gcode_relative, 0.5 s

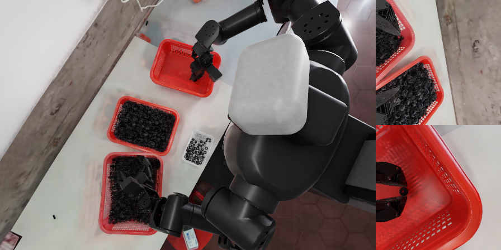R 325 -213 39, -1 15 -99, 38 91 14, 17. L 377 331 220, 78 -23 -58, -29 -96 -1, 92. Camera 172 149 1123, 6 -10 -99, -87 -49 0

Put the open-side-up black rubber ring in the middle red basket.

T1 G91 G1 X0.2 Y0.3 Z0.7 A-0.1 B0.1 C-0.5 S27.7
